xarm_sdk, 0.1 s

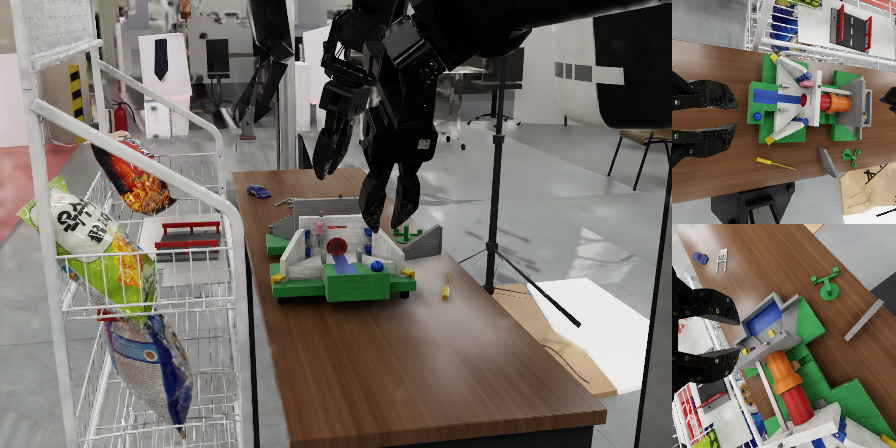R 454 -177 161, 20 -24 -95, 60 80 -8, 33. L 438 151 162, -1 -42 -91, -100 2 0, 19. Camera 698 1046 438, -20 -94 -29, -98 21 0
right.set_servo_cartesian([453.6, -176.7, 161.4, -175.4, 17.7, 144.3])
right.set_gripper_position(302)
left.set_servo_cartesian([438.0, 151.0, 161.8, -179.8, -25.0, -91.2])
left.set_gripper_position(178)

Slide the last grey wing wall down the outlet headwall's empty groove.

right.set_servo_cartesian([427.1, -163.0, 163.1, -174.2, 12.9, 152.7])
right.set_gripper_position(307)
left.set_servo_cartesian([438.2, 151.1, 161.7, -179.8, -25.0, -91.3])
